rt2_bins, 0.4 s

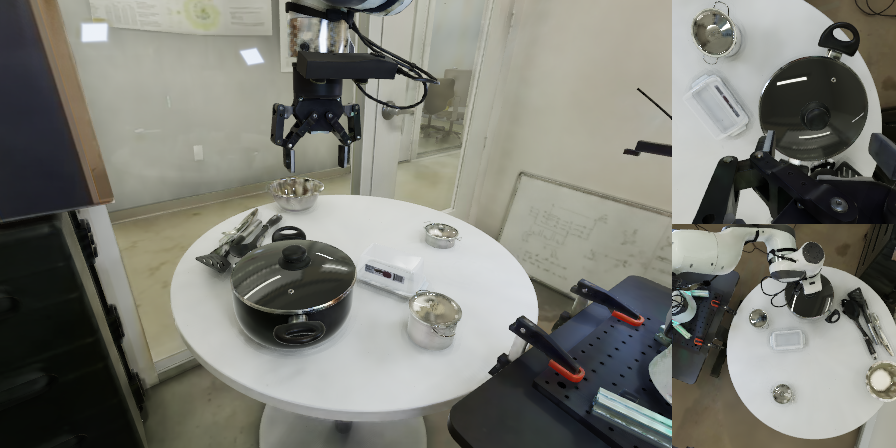R 508 268 324, -5 3 -100, 15 99 3, 88. Camera 33 553 502, 74 -51 -45, -55 -83 3

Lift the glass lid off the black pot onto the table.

0 146 138 91 124 124 128 0
